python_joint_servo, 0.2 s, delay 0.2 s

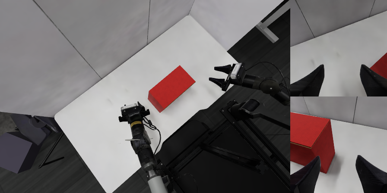R joints 3 46 -31 40 27 -47, 261 -235 260, 80 34 -50, 37 -93 -4, 59. L joints -17 82 -55 -13 17 20, 394 186 226, 70 -28 -65, -40 -91 -4, 59. Camera 280 197 948, 15 -13 -98, -62 -78 1
right.servo_j([0.057, 0.802, -0.535, 0.698, 0.474, -0.813])
right.gripper.move(0.059)
left.servo_j([-0.301, 1.433, -0.956, -0.227, 0.299, 0.354])
left.gripper.move(0.059)

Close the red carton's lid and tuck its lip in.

right.servo_j([-0.226, 0.782, -0.628, 0.624, 0.764, -0.842])
right.gripper.move(0.060)
left.servo_j([-0.162, 1.269, -0.908, -0.326, 0.359, 0.486])
left.gripper.move(0.060)
